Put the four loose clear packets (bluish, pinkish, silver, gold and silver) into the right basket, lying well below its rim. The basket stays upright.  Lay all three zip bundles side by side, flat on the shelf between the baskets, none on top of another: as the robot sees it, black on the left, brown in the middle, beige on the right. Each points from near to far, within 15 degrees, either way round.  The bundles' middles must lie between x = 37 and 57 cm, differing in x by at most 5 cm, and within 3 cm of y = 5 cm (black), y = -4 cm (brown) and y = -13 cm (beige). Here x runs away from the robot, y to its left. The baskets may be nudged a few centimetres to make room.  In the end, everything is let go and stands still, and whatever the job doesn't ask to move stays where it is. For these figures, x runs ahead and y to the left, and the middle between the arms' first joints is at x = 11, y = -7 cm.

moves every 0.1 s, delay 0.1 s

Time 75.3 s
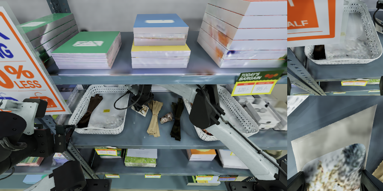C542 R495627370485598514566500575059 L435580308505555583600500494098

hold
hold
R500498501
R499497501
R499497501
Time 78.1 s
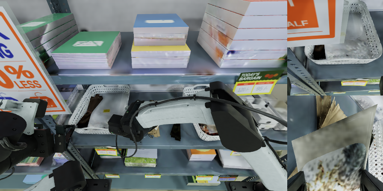C542 R512616345534555576572433516059 L435580308505555583600500494098

R523462513516495518500
R525460518517495517500
R518464518516497513500
R518463519516498511500
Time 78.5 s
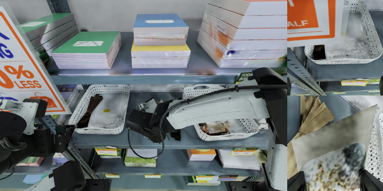C542 R523612345523554581580442516059 L435580308505555583600500494098

R520463519517498510500
R526465517516499508500
R530460520517501508500
R529457521518502509500
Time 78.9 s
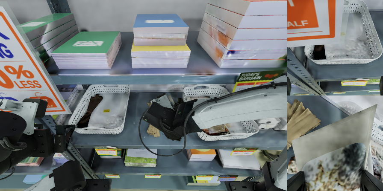C542 R532608348517550585583446516059 L435580308505555583600500494098

R532459520518502508500
R535459519518503507500
R536460517518503506500
R537460516517503506500
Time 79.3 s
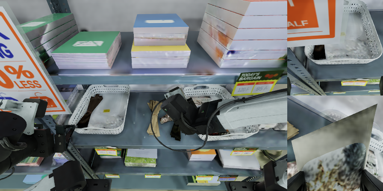C542 R544602352515543589585449510059 L435580308505555583600500494098

R526466513514503506500
R526474512510502506500
R528484510506501505500
R539492510504501504500
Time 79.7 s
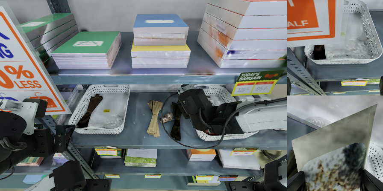C542 R554597355516536592586449505059 L435580308505555583600500494098

R530490508504501504500
R526495508502499507500
R524500509500499509500
R531506510499500510500
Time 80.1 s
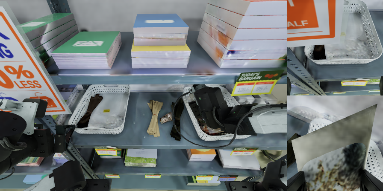C542 R567600357518539590586450504059 L435580308505555583600500494098

R524503509500499509500
R521504505498498511500
R521504503495498513500
R526506501493499514500
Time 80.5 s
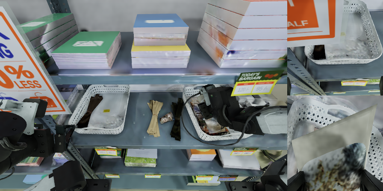C542 R578606359518548586590456506059 L435580308505555583600500494098

R528512495488499514500
R528518488484498515500
R517514488487498512500
R514513485486498513500
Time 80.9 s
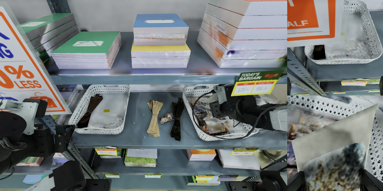C542 R591611357515561578595469507059 L435580308505555583600500494098

R513512484485498514500
R518511482483501516500
R516507483483502515500
R504498491489499512500
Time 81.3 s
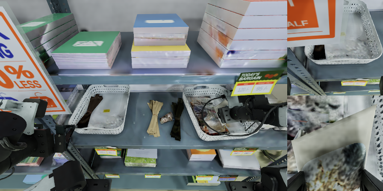C542 R599619350508577563598483507059 L435580308505555583600500494098

R500500493491499510500
R499505493491499509500
R502507493491500508500
R502504496492500507500
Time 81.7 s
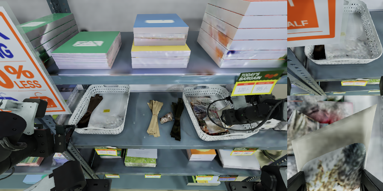C542 R601623345501586551600495507059 L435580308505555583600500494098

R500498502496499505500
R500496505498500504500
R500497505499500503500
R502498505498501503500
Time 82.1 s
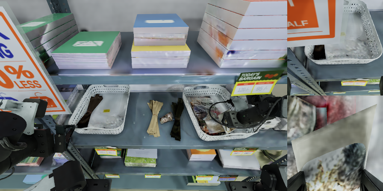C542 R601626343497590544600501506059 L435580308505555583600500494098

R503499506498502503500
R503499507498502502500
R502497507
R501494508
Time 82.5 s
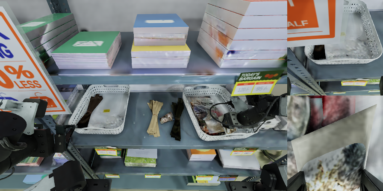C542 R602628341495592539600504504059 L435580308505555583600500494098

R501492509
R501492509
R501492509
R501492509
R501493508
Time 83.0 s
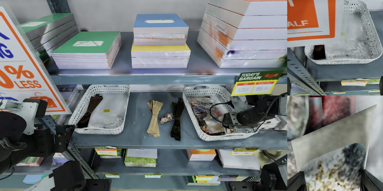C542 R602628342495592539600504504059 L435580308505555583600500494098

R500496505
R500498502
hold
R500500501499500501500
